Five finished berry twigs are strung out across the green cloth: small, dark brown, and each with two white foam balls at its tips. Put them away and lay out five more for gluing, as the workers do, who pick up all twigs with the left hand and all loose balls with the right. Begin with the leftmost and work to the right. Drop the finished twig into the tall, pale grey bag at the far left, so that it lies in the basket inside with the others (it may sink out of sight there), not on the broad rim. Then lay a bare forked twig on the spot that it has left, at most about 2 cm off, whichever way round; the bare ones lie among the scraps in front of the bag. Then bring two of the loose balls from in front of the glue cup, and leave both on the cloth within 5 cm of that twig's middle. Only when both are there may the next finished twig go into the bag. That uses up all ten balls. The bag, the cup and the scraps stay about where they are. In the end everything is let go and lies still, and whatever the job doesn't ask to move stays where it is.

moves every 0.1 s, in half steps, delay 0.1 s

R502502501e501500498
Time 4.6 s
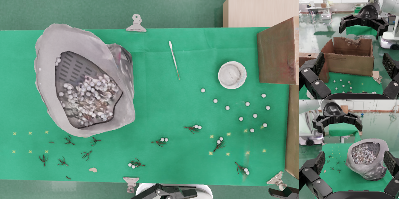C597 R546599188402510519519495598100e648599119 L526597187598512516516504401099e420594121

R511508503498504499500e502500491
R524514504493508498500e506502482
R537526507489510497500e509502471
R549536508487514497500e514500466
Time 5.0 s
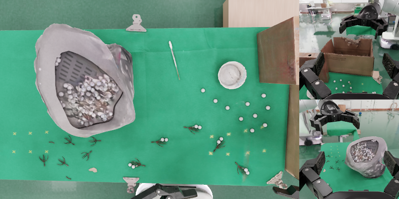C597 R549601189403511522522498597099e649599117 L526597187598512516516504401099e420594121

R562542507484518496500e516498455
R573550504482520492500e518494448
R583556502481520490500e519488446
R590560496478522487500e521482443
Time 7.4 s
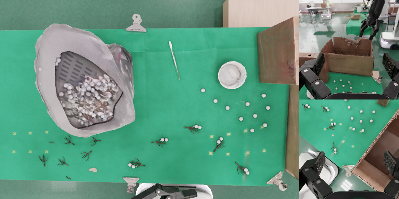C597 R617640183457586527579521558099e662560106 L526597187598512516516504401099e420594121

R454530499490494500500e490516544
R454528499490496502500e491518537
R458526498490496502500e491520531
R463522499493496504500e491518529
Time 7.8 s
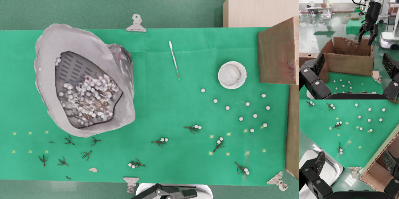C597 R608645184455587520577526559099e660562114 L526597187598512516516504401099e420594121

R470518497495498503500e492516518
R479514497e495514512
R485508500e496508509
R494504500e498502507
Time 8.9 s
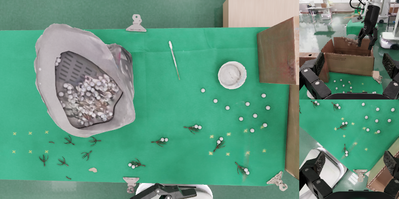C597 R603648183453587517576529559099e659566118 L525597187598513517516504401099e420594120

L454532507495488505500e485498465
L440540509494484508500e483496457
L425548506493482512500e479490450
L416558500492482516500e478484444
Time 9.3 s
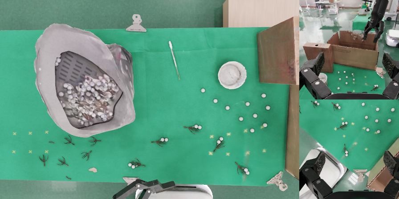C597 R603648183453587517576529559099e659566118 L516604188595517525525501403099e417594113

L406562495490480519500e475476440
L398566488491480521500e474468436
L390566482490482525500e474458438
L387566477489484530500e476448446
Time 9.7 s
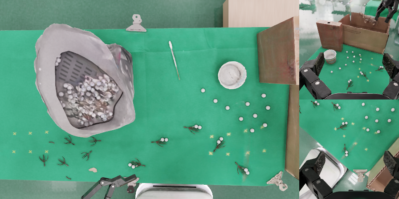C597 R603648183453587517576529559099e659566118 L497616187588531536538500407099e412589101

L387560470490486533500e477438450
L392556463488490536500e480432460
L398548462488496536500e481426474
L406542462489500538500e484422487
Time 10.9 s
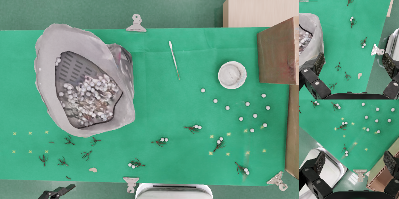C597 R603648183453587517576529559099e659566118 L455639170550585519526506404099e406553101

L525530485491524513500e511494561
L532530488492524508500e512500557
L535528485493522504500e513506552
L536526487492518502500e512512547
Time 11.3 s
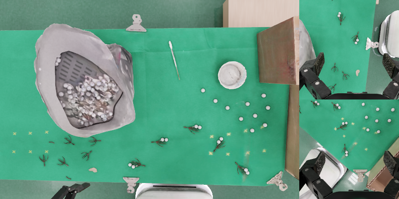C597 R603648183453587517576529559099e659566118 L461645168546589506510501400099e408552112

L534524487494516501500e510514539
L530520488494514501500e510512533
L522514490496510501500e508510523
L513508495e503506512
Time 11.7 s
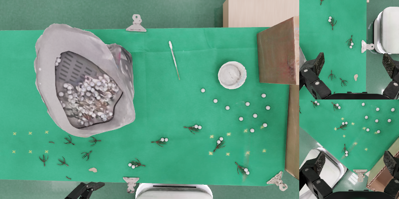C597 R603648183453587517576529559099e659566118 L467649166545589498499498400099e410554119

L503504497e501502504
hold
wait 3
R495522514498504499489 L504522501500504502491
R490544527495508495489 L508542500500506506491
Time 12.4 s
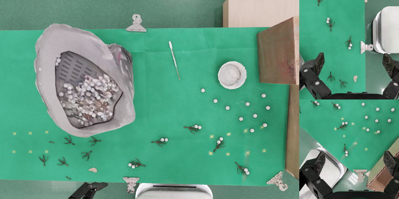C597 R603648184454587517576529558098e659566119 L468650165545589497498497400098e411555121

R484576541491516490472 L512574497497512511475
R481594554490522484477 L516594498495518514480
R479600557489524482467 L518616498493526522464
R481596556491526480478 L520628497491532529474
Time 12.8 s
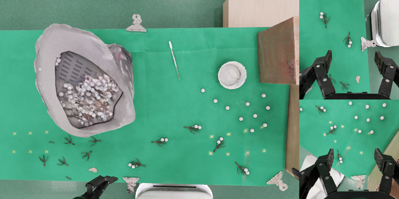C597 R600663193464591517586526544068e654569128 L470666165536593491489494401072e415558130

R486592553493528479470e452516572 L524632498494534532475e586532614
R486588553495528479479 L522632499498534533487e599540607
R493596564497532478483 L518616500500530527493
R495608571498534476492 L516602500503524522500
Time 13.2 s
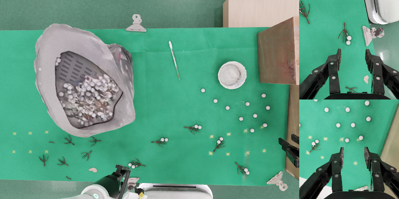C597 R599682205482596519597515520035e644574142 L474692165512598482470486406044e430565150

R502610565497530478500 L508574500503512514500
R503602561498524482500 L510552498502510508500
R507578546500518490500 L500526502
R503558530500510494500 L502508500
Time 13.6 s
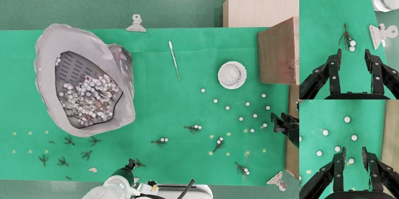C597 R601702219499598520600501499030e626582155 L476705165502599483463485408043e440572157

R505528513 L498500500
R499510502
hold
hold
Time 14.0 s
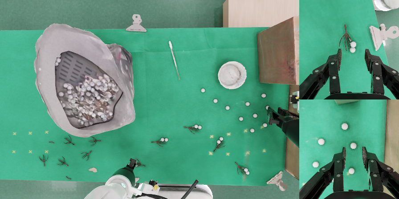C597 R601707222502598520600499495030e620586157 L476706165501599483463485409043e441573157

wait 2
R502524501 L498522499502500500500
R503548505502500500500 L499544496506500500500
R498554500 L498550492
R496548499502500500500 L500544494504504499500
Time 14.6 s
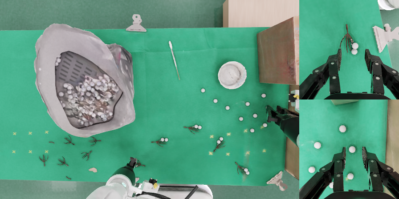C597 R602712222502598521600499495030e618589157 L476711165501599486463487408043e441575156

R498534500 L502530500
R500524498 L501522498
R500512500500500500477 L502512500502500500463
R496506499500500502477 L502506500502500500463
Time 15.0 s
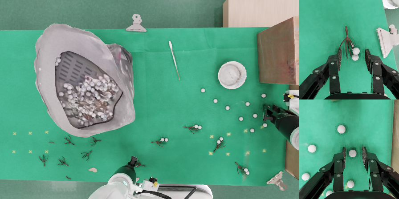C597 R602719222503598522600498495026e616592157 L476717165501599488462489408038e441579155

R496500499500500502484 L501500498500500500474
R500496498500500500495 L498496499500500500483
R504496499500500500495 L500496498500500500483
R504496501500500500495 L500498500500500500483
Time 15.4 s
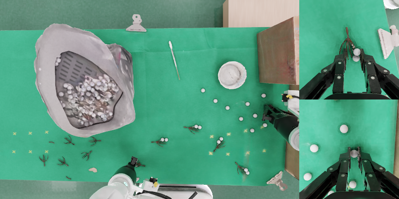C597 R601719222502598522600499495012e616593156 L476717165501599488462489408024e441579155

R504498501
hold
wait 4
R501484496 L500480502498500500490
R500466494 L500462502496500501490
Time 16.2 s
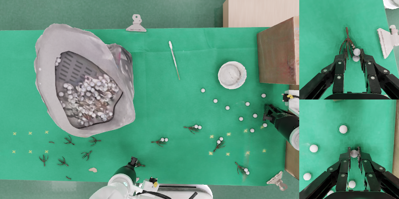C597 R601718222502598522600499495012e616592157 L476716164501599488462489408024e441578155

R494450477488500501490 L504430517496498501490
R487444456478500501490 L506410525496496501490
R472458455480502503490 L511388551502494501490
R467480459486500503490 L510376565505492505490
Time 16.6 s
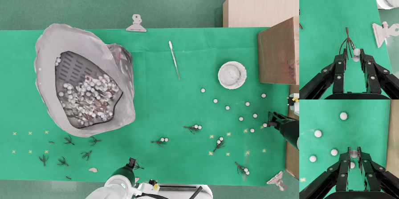C597 R600709216501599513600499495012e617587159 L476702168500599485464486408024e442569158

R485496473494500501490 L512374581514492505490
R494498491 L514378589518490506490
L505388596522490507490
R504500501 L501394605526492506490
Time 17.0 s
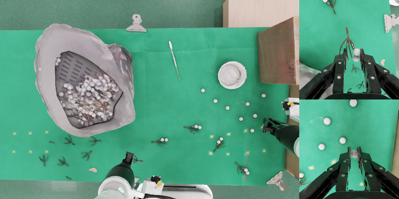C597 R596707212500600508600501495012e616585159 L478677185497600495470494405024e444554160

L476408611530492505490
L457420618532490504490
L435436619528488505490
L427446621526488504490
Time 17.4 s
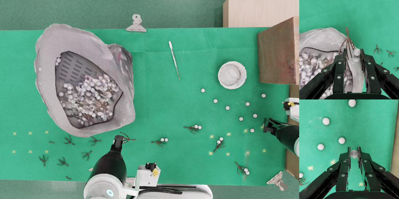C597 R597707212500600508600500495012e616585159 L472660207492599515476512404024e444544158

L417458620523488502490
L410466617521488501490
L412478611517490502490
L417488603515490500490
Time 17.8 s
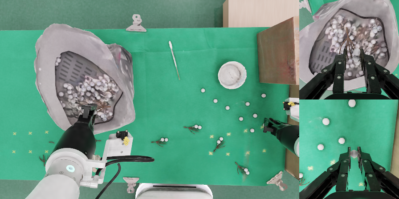C597 R597707212500600509600500495012e616585159 L455651231489595529482527405024e443543157

L433500587510492500490
L444506574508494500490
L462510555506496499490
L471510542506496499490
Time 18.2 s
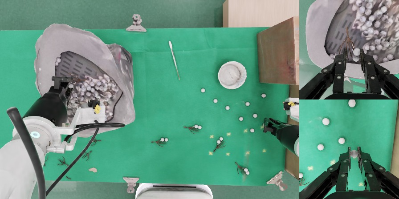C597 R597707212500600509600500495012e616585159 L441651248487593535485533407024e447548161

L487508522502496500519
L500508508500498500519
L507504502500500498516
L502504500500500498505
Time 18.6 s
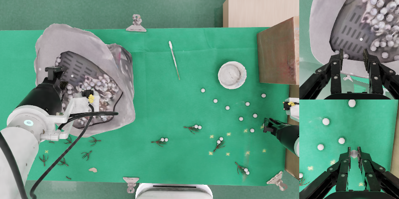C597 R597707212500600509600500495012e616585159 L439652252486592536486534407039e450550163

hold
hold
hold
hold
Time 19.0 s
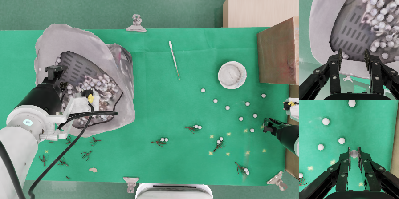C597 R597707212500600509600500495012e616585159 L439652252486592536486534407041e450550162

L501492481
L501482465
L493484446500498498500
L488492435498496499500
L490504420495496497500
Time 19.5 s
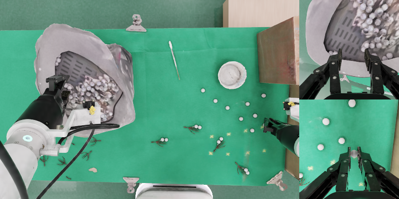C597 R597707212500600509600500495012e616585159 L440650244488593535488534407041e441547157

L493508415495496497500
L494518401495494495500
L496522392494494493500
L499530372484492487500
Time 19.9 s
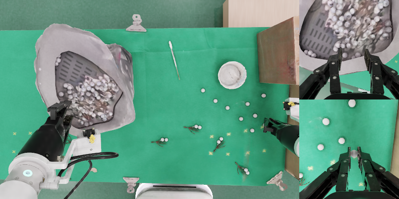C597 R597707212500600509600500495012e616585159 L441653226490594531493531405041e430545147

L500532360475490484500
L508542358470488481500
L513552361470486481500
L513586386475486484500
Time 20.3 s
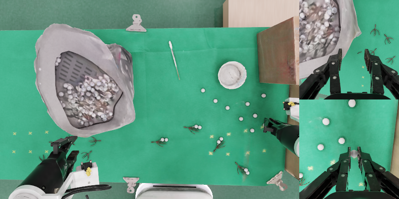C597 R597707212500600509600500495012e616585159 L442660199500599515502515401041e421548138

L508614409480488486500
L504636450492488492500
L500644482501488498500
L499634504507492502500
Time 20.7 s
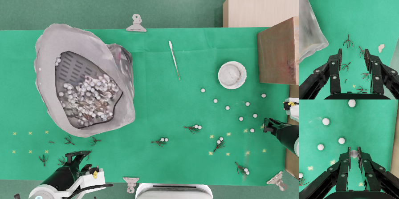C597 R597707212500600509600500495012e616585159 L444684184507600505512504401041e418557135

L499618513510494506500
L501584520509496504500
L501560514507500502500
L499530513
